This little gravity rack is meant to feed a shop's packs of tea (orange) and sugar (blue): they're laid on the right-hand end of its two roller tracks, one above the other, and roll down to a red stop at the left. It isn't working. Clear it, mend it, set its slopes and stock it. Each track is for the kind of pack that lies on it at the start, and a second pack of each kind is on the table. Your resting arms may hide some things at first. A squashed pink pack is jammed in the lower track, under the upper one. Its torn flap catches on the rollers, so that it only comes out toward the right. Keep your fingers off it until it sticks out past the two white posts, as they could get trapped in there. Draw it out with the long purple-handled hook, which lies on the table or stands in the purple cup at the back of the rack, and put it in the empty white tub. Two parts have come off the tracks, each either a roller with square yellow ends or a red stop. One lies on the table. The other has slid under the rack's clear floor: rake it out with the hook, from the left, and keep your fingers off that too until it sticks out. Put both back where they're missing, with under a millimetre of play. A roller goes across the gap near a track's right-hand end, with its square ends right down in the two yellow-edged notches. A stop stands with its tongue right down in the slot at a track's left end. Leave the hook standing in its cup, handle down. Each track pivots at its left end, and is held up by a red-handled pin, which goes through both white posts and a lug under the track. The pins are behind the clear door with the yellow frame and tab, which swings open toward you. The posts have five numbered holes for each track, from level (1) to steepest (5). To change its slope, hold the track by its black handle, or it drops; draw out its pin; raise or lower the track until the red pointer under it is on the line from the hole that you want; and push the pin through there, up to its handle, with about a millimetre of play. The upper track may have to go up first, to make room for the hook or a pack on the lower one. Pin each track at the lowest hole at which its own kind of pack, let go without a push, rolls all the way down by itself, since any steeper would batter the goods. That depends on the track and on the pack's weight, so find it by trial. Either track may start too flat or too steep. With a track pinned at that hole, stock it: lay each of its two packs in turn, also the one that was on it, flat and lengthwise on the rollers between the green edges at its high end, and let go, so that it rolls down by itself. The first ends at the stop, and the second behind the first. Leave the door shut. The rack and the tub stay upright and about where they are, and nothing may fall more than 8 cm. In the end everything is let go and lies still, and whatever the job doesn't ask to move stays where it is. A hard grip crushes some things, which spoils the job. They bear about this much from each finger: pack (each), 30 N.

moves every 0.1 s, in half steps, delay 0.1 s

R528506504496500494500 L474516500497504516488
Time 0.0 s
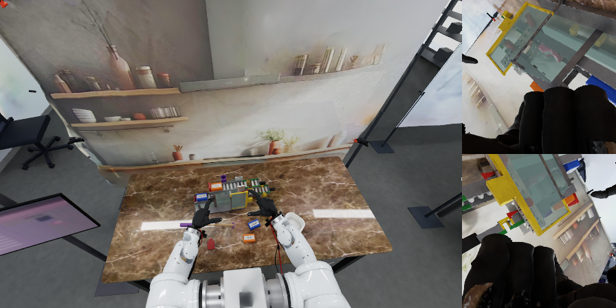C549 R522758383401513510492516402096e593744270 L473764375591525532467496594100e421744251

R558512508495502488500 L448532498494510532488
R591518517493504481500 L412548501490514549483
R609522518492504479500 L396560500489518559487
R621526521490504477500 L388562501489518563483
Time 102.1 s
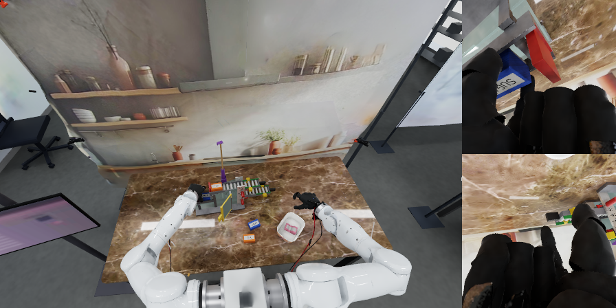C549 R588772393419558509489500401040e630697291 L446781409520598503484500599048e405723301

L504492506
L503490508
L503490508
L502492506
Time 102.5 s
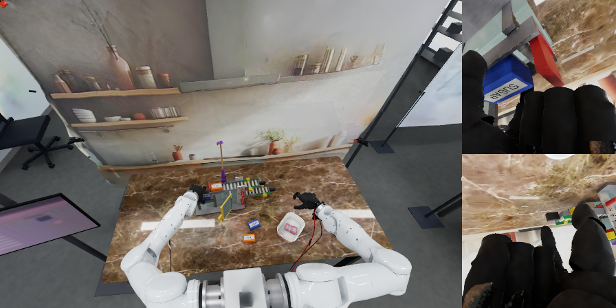C549 R588772393419558509489500401040e630697291 L447781408520598502484501599059e405724301

L500494504
L500496504
L500496502
hold
hold
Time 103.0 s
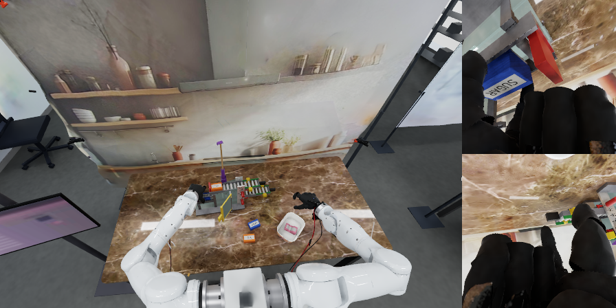C549 R588772393419558509489500401040e630697291 L447780409520598503484500599059e405723301

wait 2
L494478500
L486456499
L486454501
L490466499
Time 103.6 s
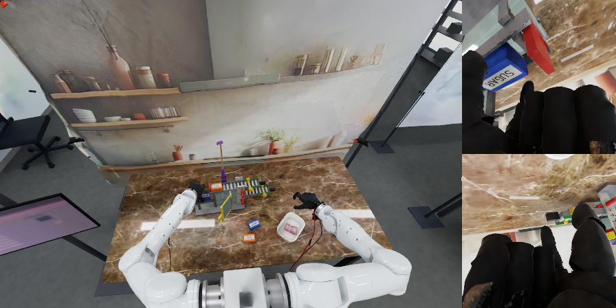C549 R588772393419558509489500401040e630697291 L445775409520598503484500599059e403722300

L498458498
L504440500
L512406505
L514386505
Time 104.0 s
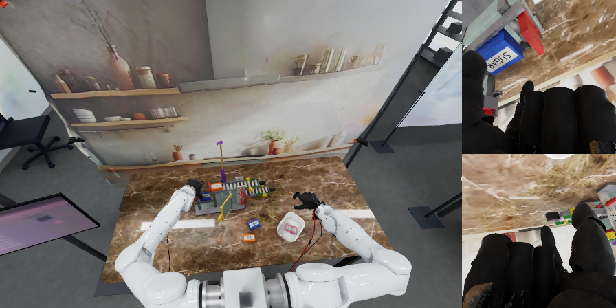C549 R588772393419558509489500401040e630697291 L445768408520598503484501599059e401719300

L529392508502502500496
L543414509
L581452514
L605476518
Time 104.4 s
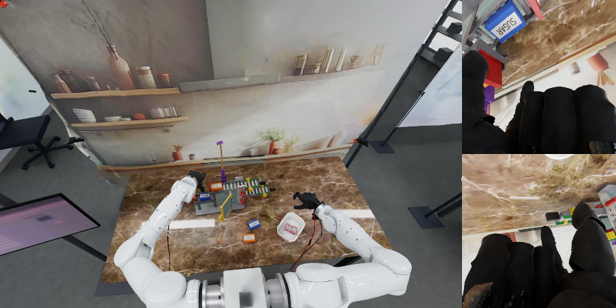C549 R588772393419558509489500401040e630697291 L452747410520598503484500599058e402715306

L588504509
L550514506
L516522503
L506524500
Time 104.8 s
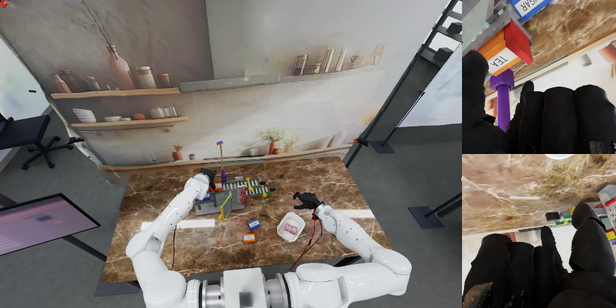C549 R588772393419558509489500401040e630697291 L465747412520598503485500599058e409716313

L500518498
L502512496
L502504498
L502504498
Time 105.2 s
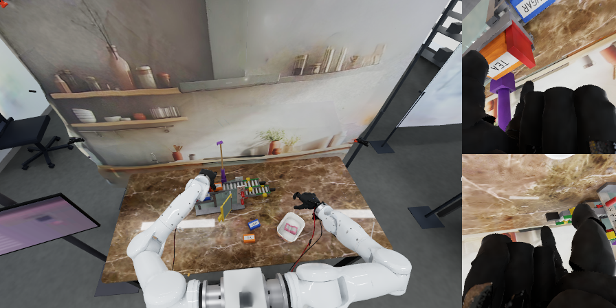C549 R588772393419558509489500401040e630697291 L466749412520598503485500599058e410717313

L502504498
L502504498
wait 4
L500512502
L498524502
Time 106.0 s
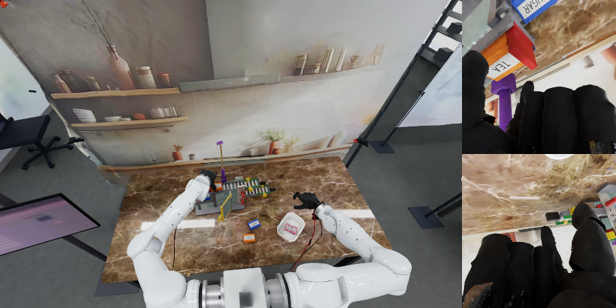C549 R588772393419558509489500401040e630697291 L466750412520598503485500599058e410717312

L498532500
L498534500
L498530498500502500496
L498524498
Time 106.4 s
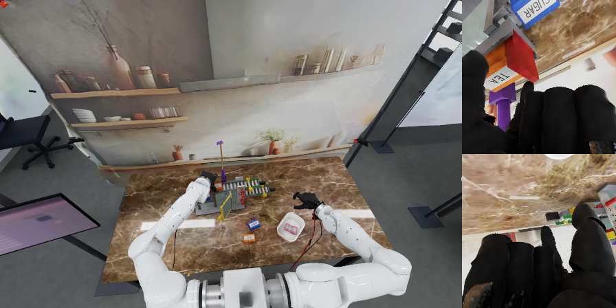C549 R588772393419558509489500401040e630697291 L466755413520598503485500599057e410719312

L498514500500502500460
L498506500500500500460
L498502500500500500465
L498502500498500500465
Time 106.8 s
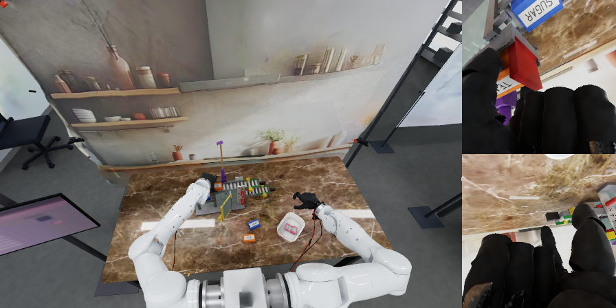C549 R588772393419558509489500401040e630697291 L466757412520598503486500599039e410720311

L498502500498500500465
hold
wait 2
L506500500
L516500501
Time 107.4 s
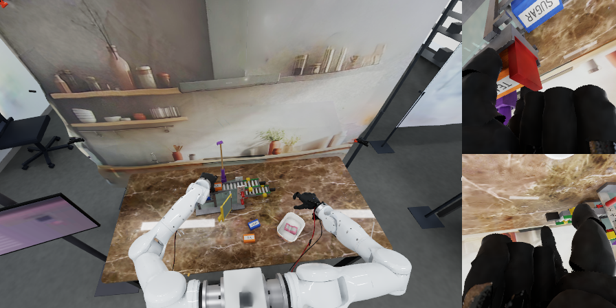C549 R588772393419558509489500401040e630697291 L466758413520598503486500599039e411720311

L524500504
L526500504
L520500502
L514500501
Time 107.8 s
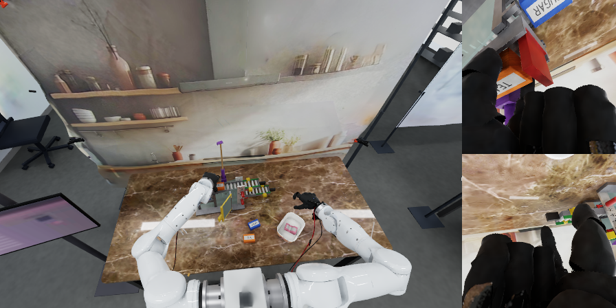C549 R588772393419558509489500401040e630697291 L469758413521598502485501599039e413720313

L508500501502500502527
L504500500502500502527
L502500500500500500521
L504498500
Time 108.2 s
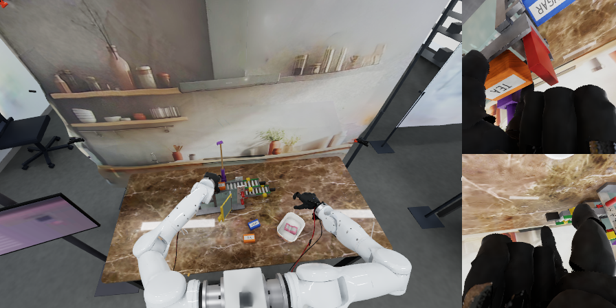C549 R588772393419558509489500401040e630697291 L470758413520598503485500599058e414720313

L504496500
L502496500
L502496500
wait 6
R478490520500496502500 L492478499
R455482539500490504500 L486456499
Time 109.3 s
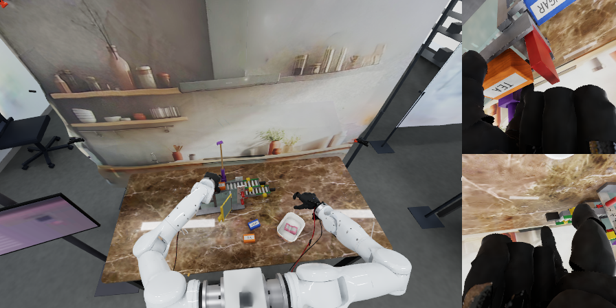C549 R587772393419558508490500401040e629698292 L471757413520598502485501599059e413720313

R429468563502486506500 L484454501
R418464578502484506500 L490466501
R411458585503482508500 L506470494507514511500
R413456586503484508500 L521464490514528521500
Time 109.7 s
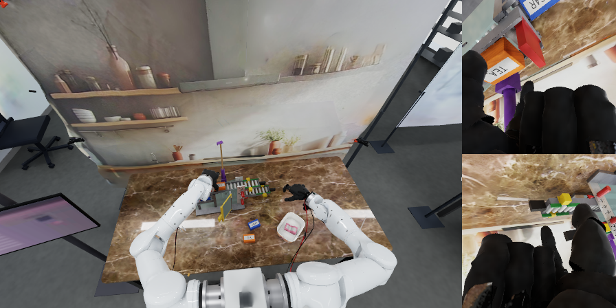C549 R572767405416555498501498400040e624705300 L469749413519598503487500599059e411717314

R413458584502484506495 L538468481521542534500
R413458584502484506495 L546474477527550542500
R429470567502488506500 L569484467527552542492
R446484550502492504500 L585492458527552542492
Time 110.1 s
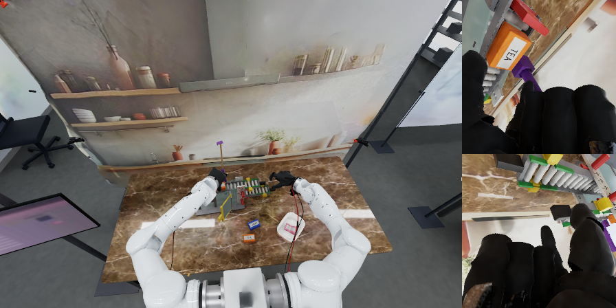C549 R556760419415551489512499401038e613712315 L475743410501599515514486598059e409714314

R468504524 L600500452527554542492
R481514509 L604504450527556542500
R494514502 L590506457523554546494
R496508500 L575506462520552548495
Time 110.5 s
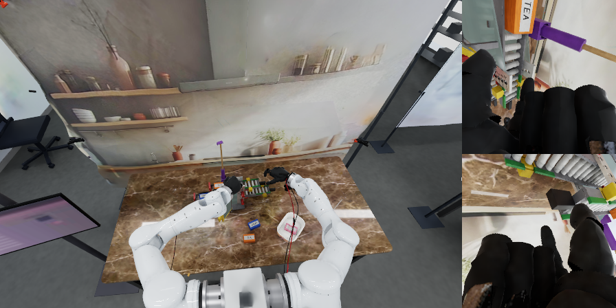C549 R548759425414550486516500401038e605713321 L496742401479589541559478578047e412711318

L560510473518550550495
L550520476514548553500
L540548481514546555500
L535570485516546555500
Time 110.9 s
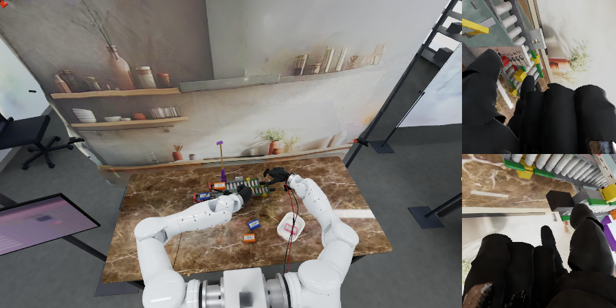C549 R548760425414550486516500401038e605714322 L506744395468574559585494553040e415706323

L527590486514544557500
L521592488514544557500
L510574499509534545500
L503556508506524531500
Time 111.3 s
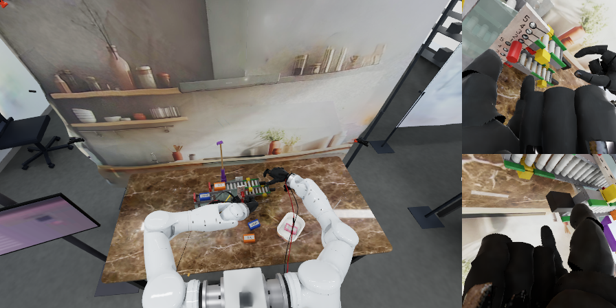C549 R548760425414550486516500401037e605714322 L513761393466551579593529521040e423702329

L499528518505512516500
L494516520502502506500
L497506514
L498504504
